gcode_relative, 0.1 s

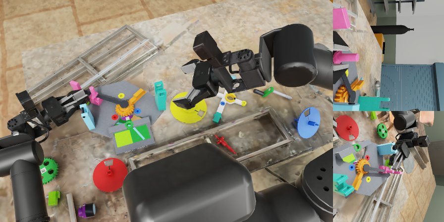R 387 -123 327, 45 69 -57, 84 -55 0, 106. L 548 143 198, 30 -95 -2, -96 -30 0, 21. Camera 12 44 877, 48 -18 -86, -35 -94 0

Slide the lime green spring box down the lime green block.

T1 G91 G1 X0.0 Y0.0 Z0.0 A0.0 B0.0 C0.0 S106.6
T2 G91 G1 X-8.0 Y9.8 Z4.1 A1.1 B1.6 C2.6 S20.2
